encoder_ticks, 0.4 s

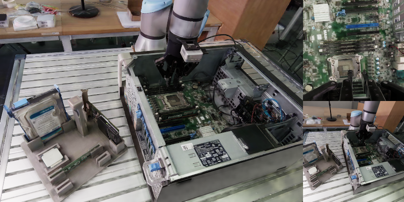R joints 58 -105 137 -122 -90 -207, 339 -52 123, 0 0 -100, -8 -100 0, 20. Camera 751 -300 512, -64 29 -71, 31 94 11
2711,849,3611,663,1025,-304,20

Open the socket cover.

2710,934,3682,507,1025,-352,20
